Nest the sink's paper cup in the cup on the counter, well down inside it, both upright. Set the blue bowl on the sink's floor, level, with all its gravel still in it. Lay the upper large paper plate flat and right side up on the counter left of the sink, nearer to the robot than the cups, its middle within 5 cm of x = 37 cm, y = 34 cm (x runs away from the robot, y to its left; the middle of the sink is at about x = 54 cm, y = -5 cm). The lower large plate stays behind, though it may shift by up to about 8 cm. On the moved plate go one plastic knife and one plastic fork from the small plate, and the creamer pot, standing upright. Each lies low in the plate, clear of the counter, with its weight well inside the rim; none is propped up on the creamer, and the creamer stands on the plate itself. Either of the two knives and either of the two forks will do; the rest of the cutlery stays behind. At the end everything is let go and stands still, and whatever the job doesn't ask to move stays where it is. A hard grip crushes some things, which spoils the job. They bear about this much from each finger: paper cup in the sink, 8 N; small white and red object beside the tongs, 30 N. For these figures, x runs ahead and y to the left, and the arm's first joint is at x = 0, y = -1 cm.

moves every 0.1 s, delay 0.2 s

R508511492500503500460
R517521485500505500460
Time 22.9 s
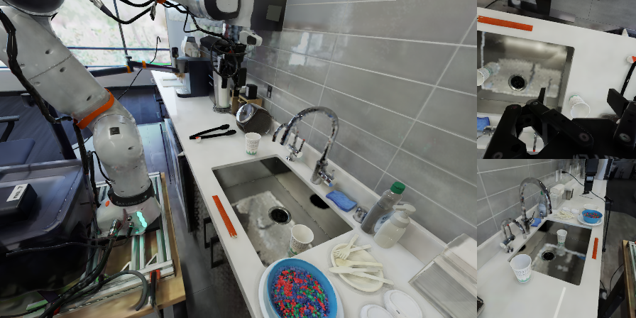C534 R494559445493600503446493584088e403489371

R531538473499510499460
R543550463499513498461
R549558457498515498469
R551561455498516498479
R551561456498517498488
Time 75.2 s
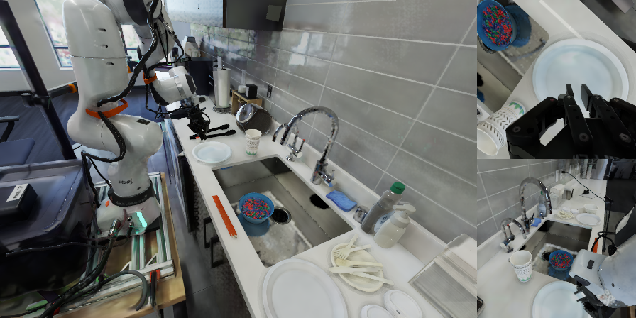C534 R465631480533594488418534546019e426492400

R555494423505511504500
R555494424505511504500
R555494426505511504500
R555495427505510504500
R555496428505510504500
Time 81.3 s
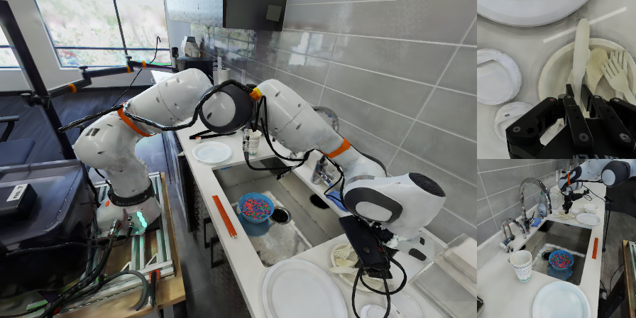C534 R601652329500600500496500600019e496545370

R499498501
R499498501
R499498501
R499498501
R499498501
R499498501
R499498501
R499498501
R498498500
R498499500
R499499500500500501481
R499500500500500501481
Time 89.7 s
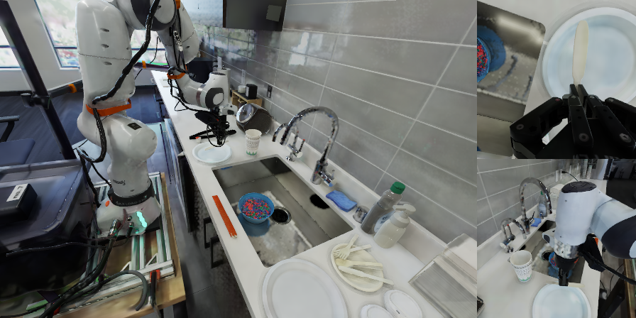C534 R480637485501600503434499575008e436495406

R504541505
R505534503
R505526502
R505520502
R505517501
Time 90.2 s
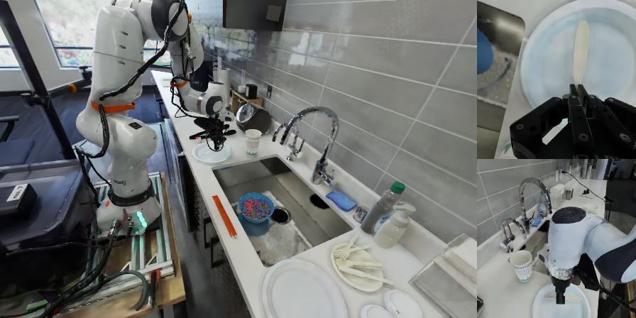C534 R478649488500600500433500574008e440501415

R505516500
R504513500
R504509500
R505506500
R505504499
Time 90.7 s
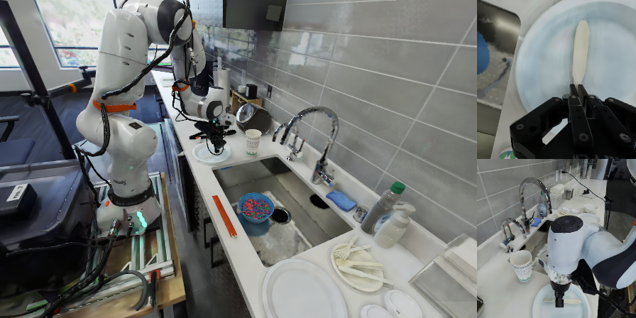C534 R478653489499600500432500574008e442503418

R504504499
R504504499
R504504499
R504503499
R503502499
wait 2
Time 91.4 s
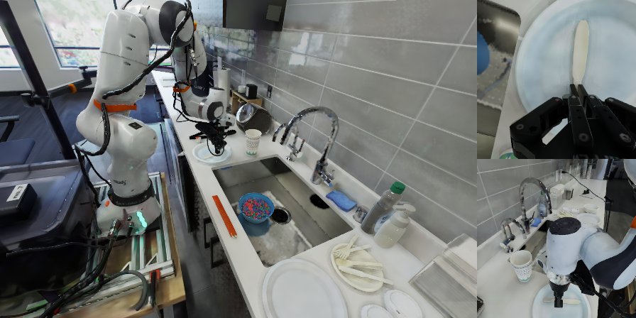C534 R479655489500600500433500574008e443504419

hold
hold
R499499500500500500514
R499499499500500500511
R499499499500500500511
hold
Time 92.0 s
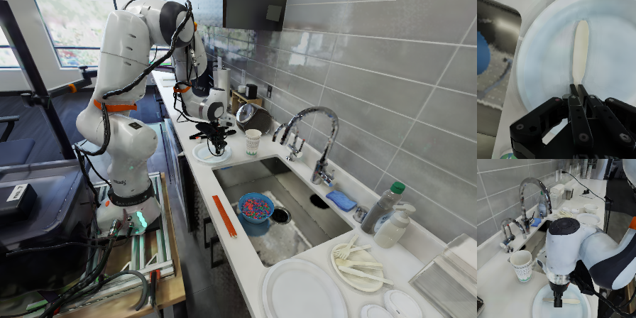C534 R480655489500600499433500574012e443504420

hold
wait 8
R499485499
R499471499
R505460485
R510454469500500500500
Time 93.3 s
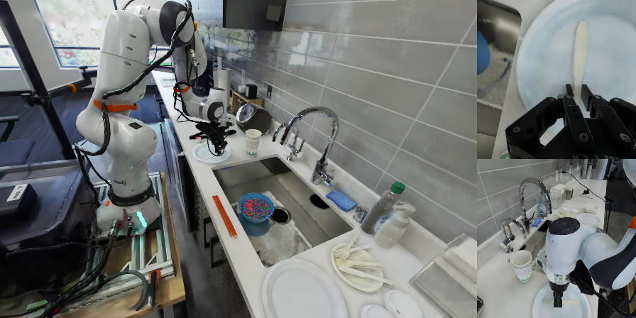C534 R480654489500600500433500574019e442504418

R519463444
R527474424
R530484411499498500500
R531489408
R531490411501497500500
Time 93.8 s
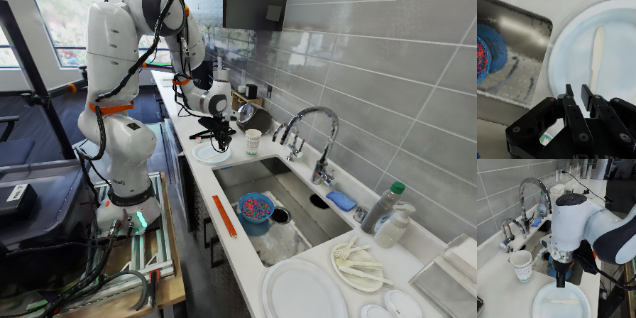C534 R489642473501600500435501576019e439496406

R532490416503497499500
R536490420503497499500
R539490423503497499500
R544490427503498499500
R549491431504498499500
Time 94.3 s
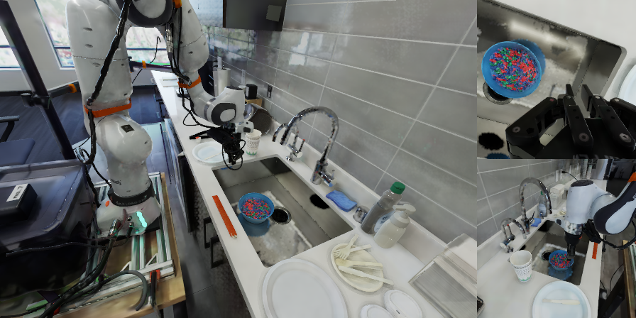C534 R502641444502600499434502575019e439492394

R554492435504498499500
R558493438503497498500
R565494443503497498500
R571496446502497499500
R576500449502497500500
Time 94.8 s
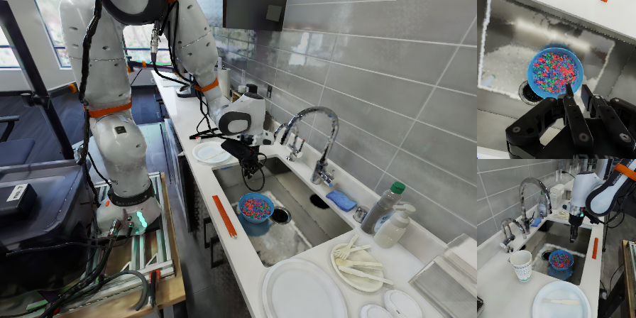C534 R520638417504600502434501575019e441492387

R578503451501497501500
R581505452501497502500
R582506453501497502500
R583507454501497502500
R583507454501497501500
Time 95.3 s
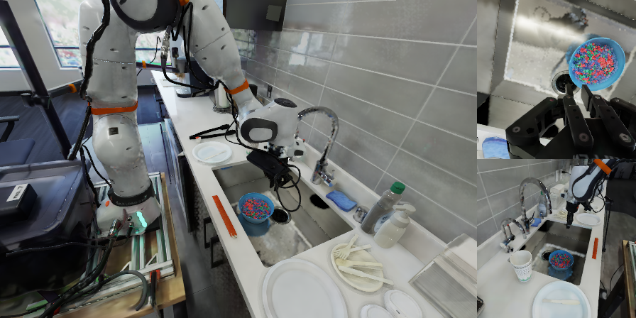C534 R545635397507600504434502575019e451495386

R584507455502497501500
R584508455502497501500
R585508456503497501500
R585508457503496501500
R586509458504496501500
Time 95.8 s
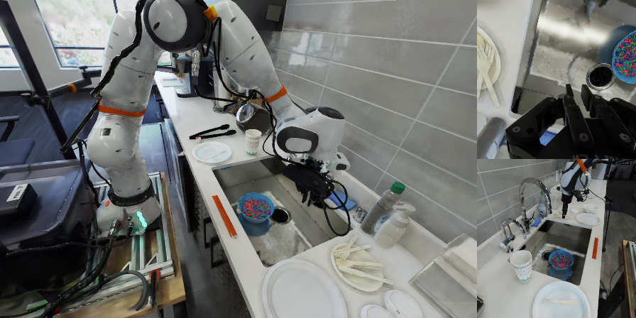C534 R573634377508600503434503575019e468506385

R587509459504496501500
R580516465504496501500
R574523471504496500500
R554537487504496500500
R538546500504496500500
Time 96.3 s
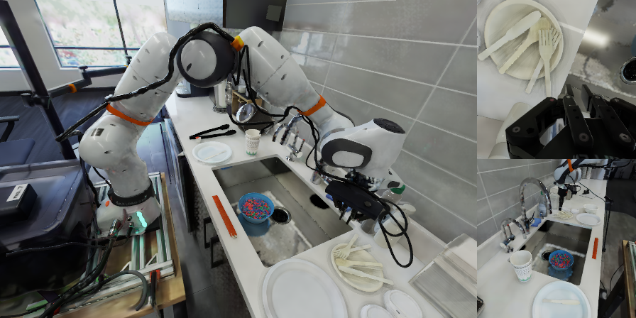C534 R598633358508600503434503575019e484522379

R524545509504496500500
R517537512504496500500
R514523511504496500500
R512512508504497499500
R510506507505497499500
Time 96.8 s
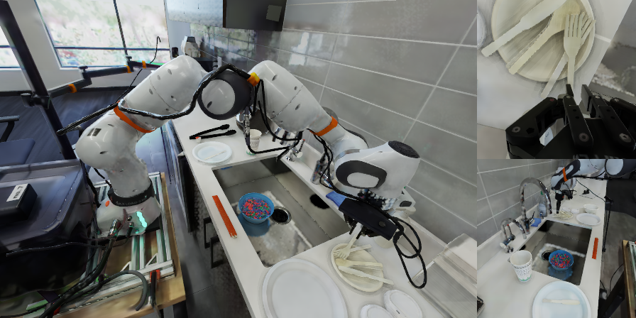C534 R608646355506600503434502575019e493537376

R508504507505497499500
R507504507505497499500
R506505507505497500500
R504506506504498500500
R503505504
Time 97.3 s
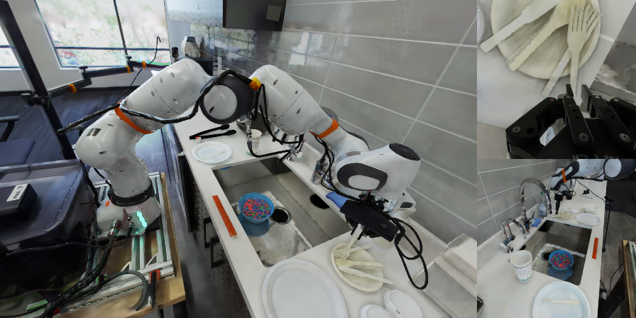C534 R610646356508600504433502574019e494540375

R502503502
hold
hold
R499498500
R498499500
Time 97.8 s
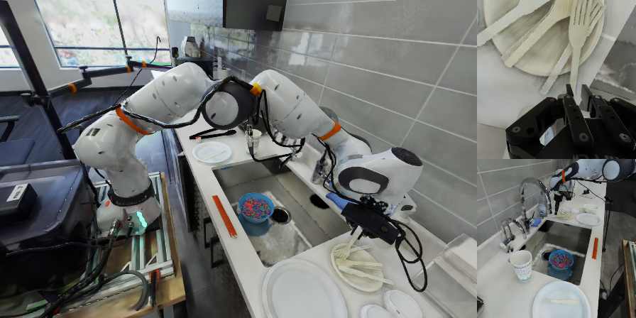C534 R611648357507599507432500573019e495542374

R498499500
R498499500
R498499500
R498499500
R498499500
R498499500
R498499500
R498499500
R498499500
R498499500
R498500500
R498499500
R497504499
R496508499
R497512499
R499515500
R503516500
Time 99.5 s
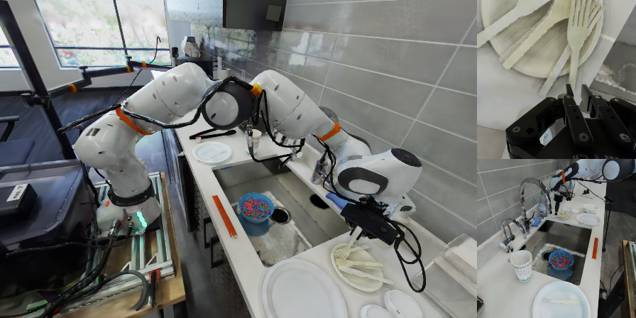C534 R610649357506600508432499573019e495542374

R506518501
R508516501
R509513500499500497500
R509510499499500497500
R510507499499500497500
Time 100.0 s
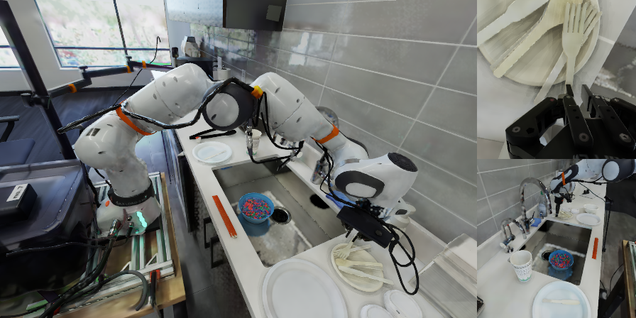C534 R608653357505600508432497573019e495543374

R509507499499500497481
R509507499499500497481
R508507499499500498483
R506506500500500499493
R505504500
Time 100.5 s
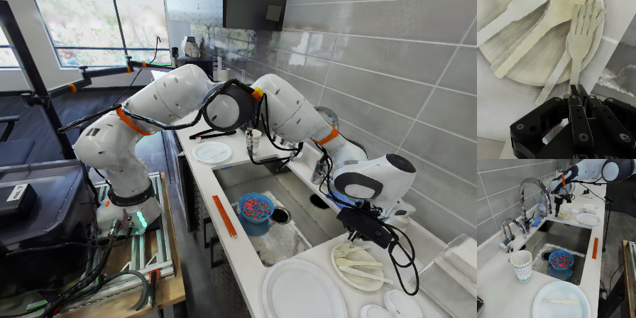C534 R609654357506600507432499573004e496543375

R504503500
R502496500
R500490499
R494480498
R490471498
